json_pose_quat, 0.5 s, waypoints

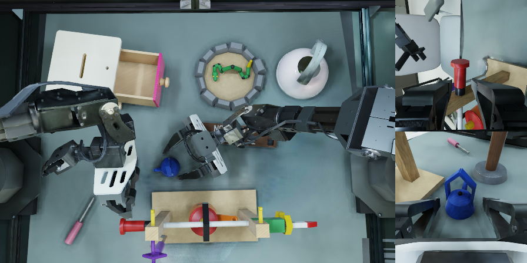R 25 51 26, -44 82 -38, 88 48 2, 61. L -63 123 203, -77 -1 -64, 64 2 -77, 23. Camera 2 -8 858, 12 0 -99, -1 -100 0
{"right": {"position": [0.025, 0.051, 0.026], "rotation": [0.476, -0.420, -0.716, -0.291], "gripper": 0.061}, "left": {"position": [-0.063, 0.123, 0.203], "rotation": [0.300, -0.633, -0.647, 0.300], "gripper": 0.023}}

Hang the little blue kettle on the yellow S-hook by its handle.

{"right": {"position": [0.021, 0.058, 0.020], "rotation": [0.477, -0.423, -0.715, -0.287], "gripper": 0.062}, "left": {"position": [-0.062, 0.122, 0.202], "rotation": [0.300, -0.635, -0.646, 0.299], "gripper": 0.024}}
